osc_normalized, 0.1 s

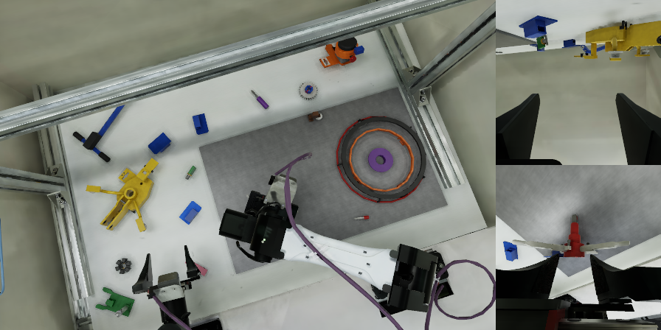R 236 22 77, 29 -18 -94, -56 -83 -1, 66. L 230 272 116, 99 -4 -13, 6 99 9, 86. Camera 233 70 956, 18 -5 -98, -28 -96 0

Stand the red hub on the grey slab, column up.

[0.000, 0.002, 0.000, 0.000, 0.000, 0.000, -0.53, 0.000, 0.000, 0.000, 0.000, 0.000, 0.000, -1.00]
